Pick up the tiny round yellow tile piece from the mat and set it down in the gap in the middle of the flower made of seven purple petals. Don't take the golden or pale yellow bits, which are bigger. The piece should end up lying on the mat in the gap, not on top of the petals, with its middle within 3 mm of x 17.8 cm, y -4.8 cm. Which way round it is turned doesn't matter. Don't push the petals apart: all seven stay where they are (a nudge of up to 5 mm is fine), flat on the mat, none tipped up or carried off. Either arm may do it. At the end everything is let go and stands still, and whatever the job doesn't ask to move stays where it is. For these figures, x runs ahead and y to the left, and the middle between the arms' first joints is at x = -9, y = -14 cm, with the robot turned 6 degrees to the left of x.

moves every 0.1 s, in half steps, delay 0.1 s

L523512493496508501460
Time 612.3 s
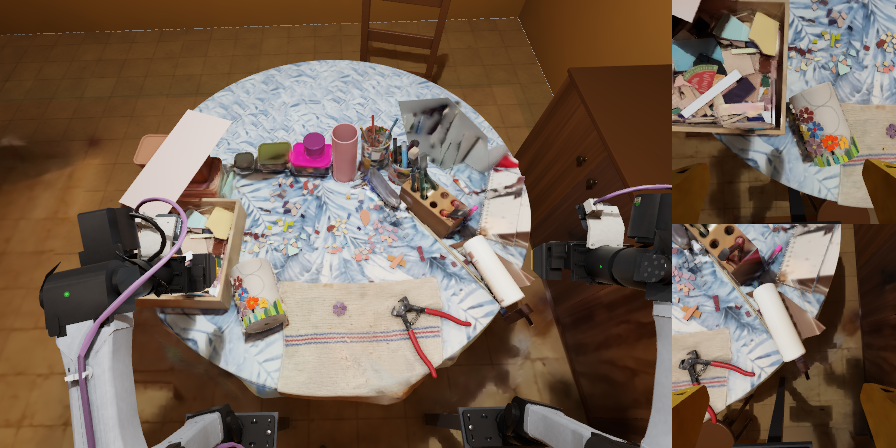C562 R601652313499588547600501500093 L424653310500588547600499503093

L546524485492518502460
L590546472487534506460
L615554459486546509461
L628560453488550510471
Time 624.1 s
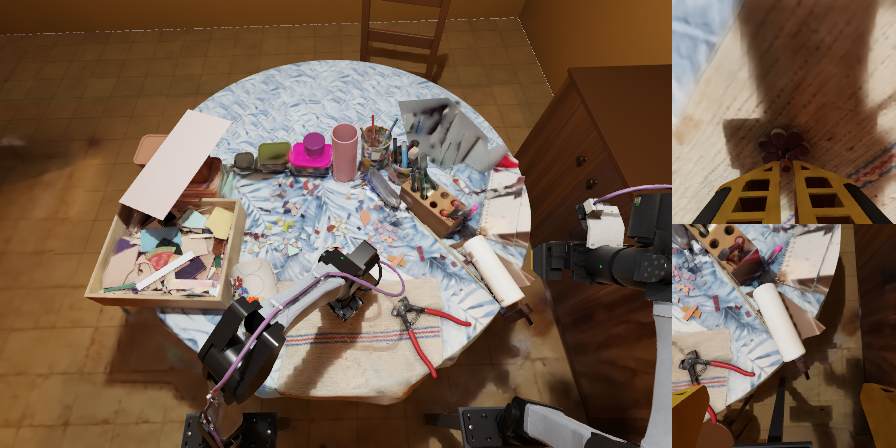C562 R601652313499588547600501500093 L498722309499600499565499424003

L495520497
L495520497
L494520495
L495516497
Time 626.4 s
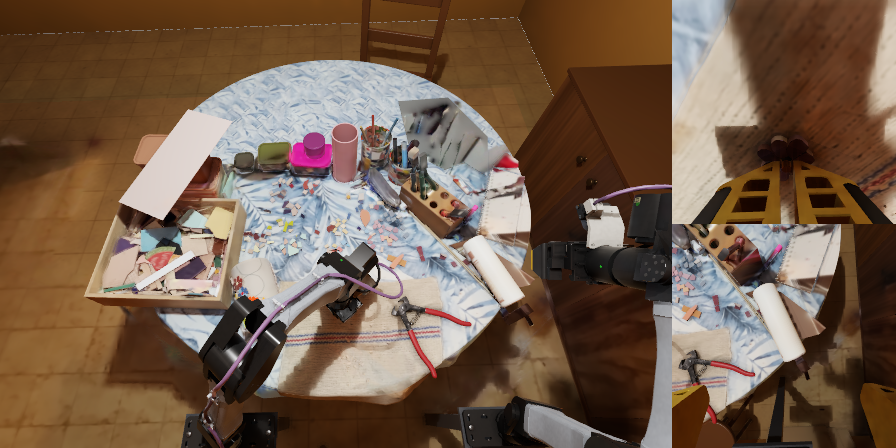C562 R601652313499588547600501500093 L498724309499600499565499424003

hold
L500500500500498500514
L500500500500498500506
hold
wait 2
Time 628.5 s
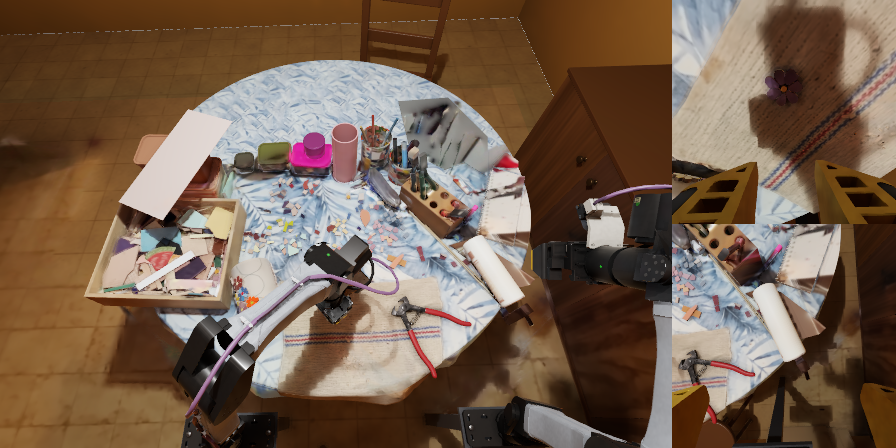C562 R601652313499588547600501500093 L492707304498600497565499424031

L501474502
L501478504505502496500
L501486504
hold
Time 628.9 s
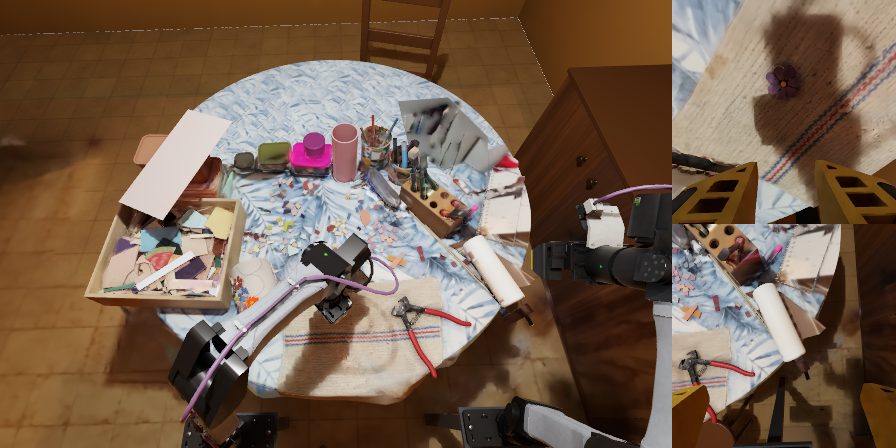C562 R601652313499588547600501500093 L492704305500600499565500424031

hold
L500504500
L501504502
L501504502
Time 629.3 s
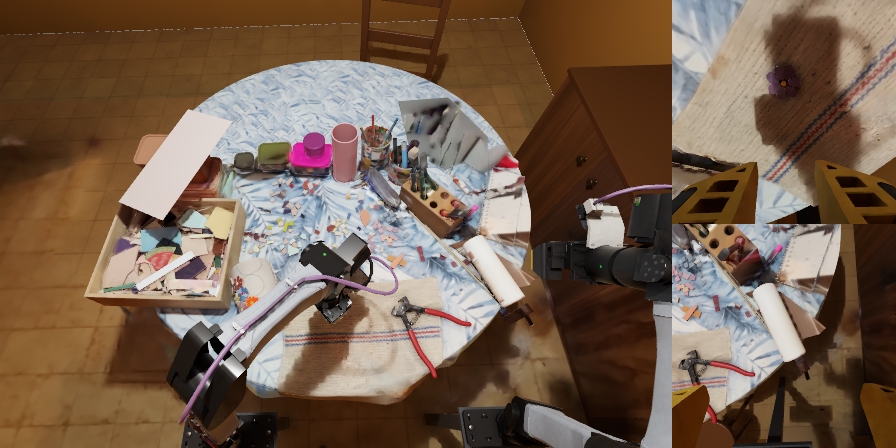C562 R601652313499588547600501500093 L492703305500600499565500424031

L500504500
L502504499
L502504499
L502504499
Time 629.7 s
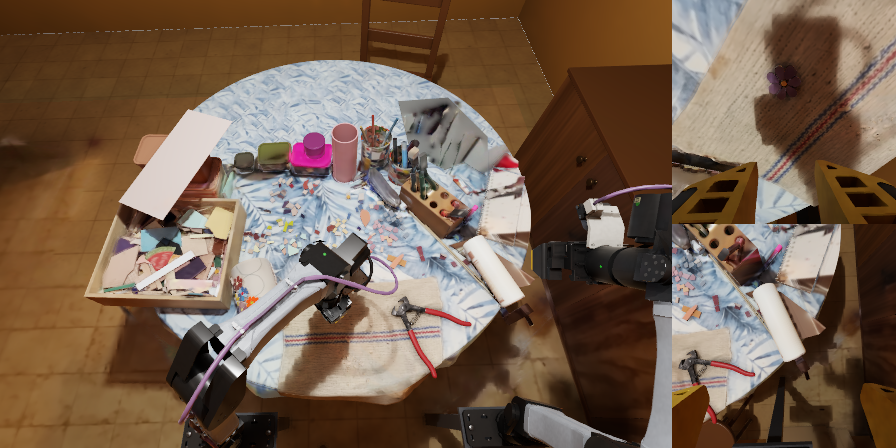C562 R601652313499588547600501500093 L492703305500600499565500424031

L502504499
L502504499
hold
hold
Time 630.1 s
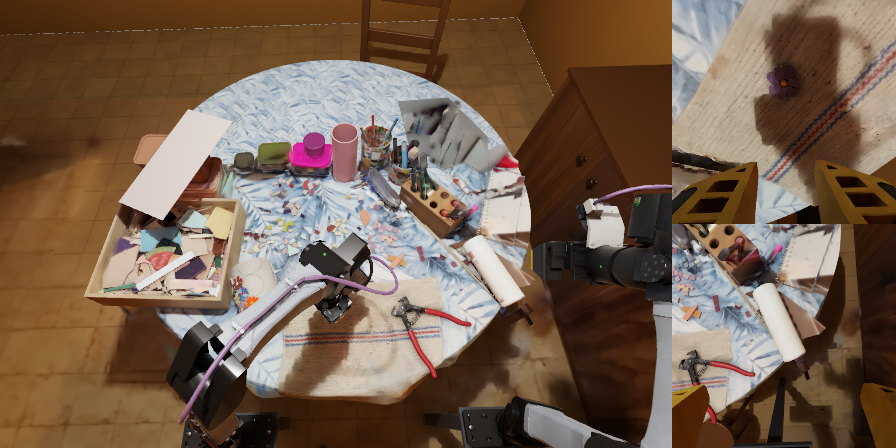C562 R601652313499588547600501500093 L492703305500600499565500424031

hold
hold
hold
hold
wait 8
done
